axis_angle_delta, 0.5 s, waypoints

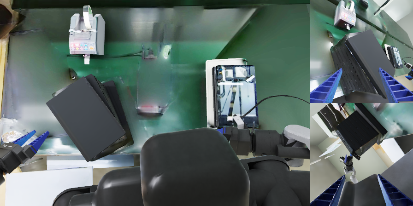R 120 -138 235, 24 95 -22, -60 -3 -80, 71. L 225 374 299, 63 -58 -52, -19 -75 63, 82. Camera 133 22 1122, 16 -2 -99, -15 -99 0

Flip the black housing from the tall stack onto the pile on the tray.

right position: 10.2 8.2 -1.1; rotation: -0.22 -0.88 0.42 54.2; gripper: 7.6
left position: -0.9 -1.3 -1.9; rotation: -0.74 0.66 0.10 12.9; gripper: 7.7
